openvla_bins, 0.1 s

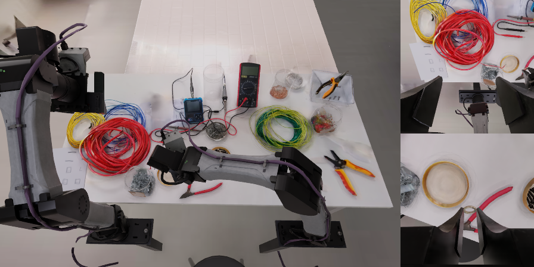R -62 131 822, -19 -1 98, 91 -38 17, 20. L -308 -67 652, 2 -1 100, 100 3 -2, 87. Camera 843, -2 -49 -87

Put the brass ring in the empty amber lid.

125 131 133 129 127 125 0 128 128 128 128 128 128 255
